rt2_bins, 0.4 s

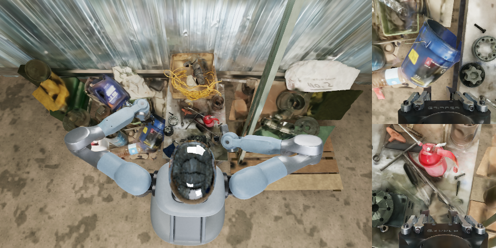R 338 -201 153, 34 6 -94, 23 -97 2, 38. L 411 282 162, -1 0 -100, 7 -100 0, 30. Camera -26 18 1388, 35 1 -94, 3 -100 0

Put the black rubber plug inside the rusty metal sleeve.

0 59 160 93 128 127 131 162 128 128 128 128 128 128 182
